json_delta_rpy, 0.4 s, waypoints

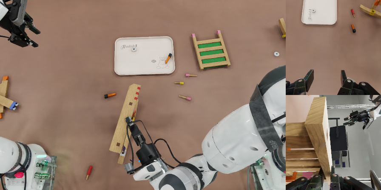R 121 75 211, 87 49 -1, 1 1 100, 13. L 431 436 302, -1 -34 -94, -100 -2 2, 53. Camera -82 7 1034, 35 2 -94, -1 -100 -2

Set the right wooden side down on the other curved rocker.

{"right": {"position": {"x": -6.3, "y": 4.2, "z": -0.7}, "rotation": {"roll": 0.5, "pitch": 0.0, "yaw": 1.6}, "grip": 0.00}, "left": {"position": {"x": 0.0, "y": -0.1, "z": 0.0}, "grip": 0.63}}
